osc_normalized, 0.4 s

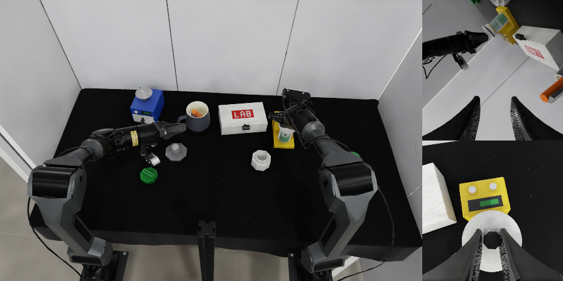R 440 -266 124, 57 -12 -81, -21 -98 0, 16. L 349 91 189, 38 -90 -19, 59 40 -71, 30. Camera -243 -19 961, 58 1 -81, 2 -100 0

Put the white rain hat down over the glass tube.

[0.011, -0.006, -0.027, 0.003, 0.005, -0.002, 0.97, 0.000, 0.000, 0.000, 0.000, 0.000, 0.000, 0.39]
